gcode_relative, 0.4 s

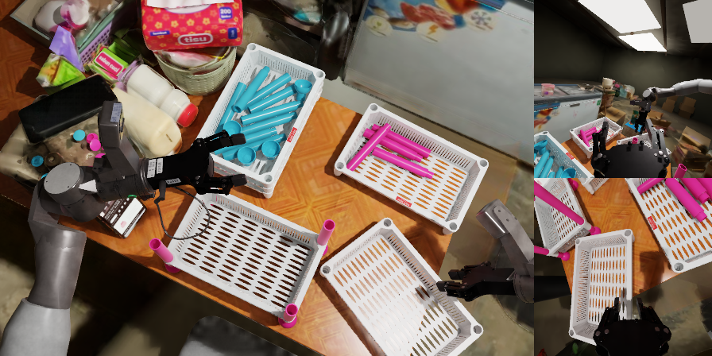R 440 -227 77, -11 54 -83, 82 -42 -38, 33. L 409 178 312, 52 -83 19, -84 -45 30, 70. Camera 172 17 1018, 30 14 -94, 43 -90 0

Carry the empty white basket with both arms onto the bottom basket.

T1 G91 G1 X0.0 Y0.0 Z0.0 A0.0 B0.0 C0.0 S33.6
T2 G91 G1 X1.2 Y-125.8 Z28.2 A1.2 B-2.7 C-17.6 S70.2
